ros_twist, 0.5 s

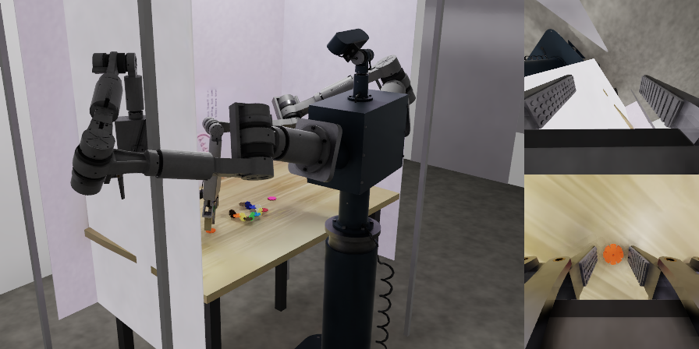R 442 73 29, 8 5 -100, 48 -88 -1, 43. L 278 505 311, 1 0 -100, 66 75 0, 81. Camera -717 1386 840, 55 -76 -34, -81 -58 0

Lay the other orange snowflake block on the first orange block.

right_twist: {linear: {x: 0.005, y: -0.003, z: 0.102}, angular: {x: 0.00, y: 0.00, z: 0.00}}
right_gripper: {position: 0.045}
left_twist: {linear: {x: 0.000, y: 0.000, z: 0.000}, angular: {x: 0.00, y: 0.00, z: 0.00}}
left_gripper: {position: 0.081}
